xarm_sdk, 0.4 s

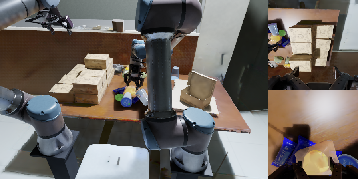R 456 5 40, -25 10 -96, -40 -92 1, 65. L 370 366 414, 46 0 -89, -2 100 -1, 88. Camera -491 -128 643, 84 11 -53, 13 -99 0
right.set_servo_cartesian([455.5, 5.0, 39.7, 179.4, 15.7, -23.4])
right.set_gripper_position(633)
left.set_servo_cartesian([369.7, 365.9, 414.2, -179.4, 27.6, -178.4])
left.set_gripper_position(849)

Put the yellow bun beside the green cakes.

right.set_servo_cartesian([457.4, 5.2, 47.9, 179.7, 15.4, -23.3])
left.set_gripper_position(850)
